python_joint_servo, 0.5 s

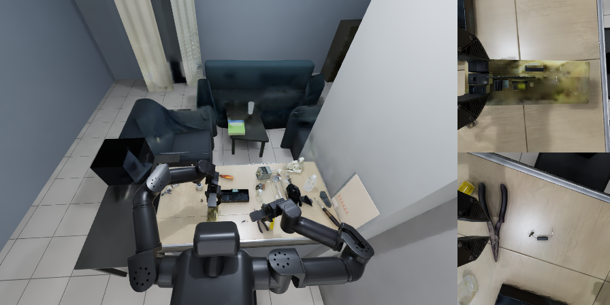R joints -74 -86 86 -147 2 36 63, 324 -240 105, 17 16 -97, 91 37 22, 19. L joints -115 18 -129 -88 9 -31 -60, 409 53 100, -7 5 -100, 2 100 4, 43. Camera -90 -58 1208, 64 2 -77, 2 -100 -1
right.servo_j([-1.284, -1.508, 1.493, -2.567, 0.034, 0.637, 1.103])
right.gripper.move(0.019)
left.servo_j([-2.011, 0.308, -2.253, -1.536, 0.165, -0.541, -1.054])
left.gripper.move(0.043)

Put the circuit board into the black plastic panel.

right.gripper.move(0.020)
left.servo_j([-1.974, 0.342, -2.208, -1.579, 0.350, -0.180, -1.123])
left.gripper.move(0.026)
